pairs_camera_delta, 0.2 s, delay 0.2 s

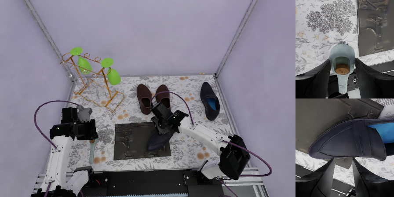R 72 178 890, -24 21 95, 88 -36 30, 30. L -296 201 852, 21 14 97, 98 -8 -20, 43. Camera 973, 0 -56 -83

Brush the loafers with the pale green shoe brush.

R: position x=+10 y=-26 z=+5 rotation rx=+2.4 ry=-16.8 rz=-20.0 grip=-1 | L: position x=+0 y=+0 z=+0 rotation rx=+0.0 ry=+0.0 rz=+0.1 grip=-43
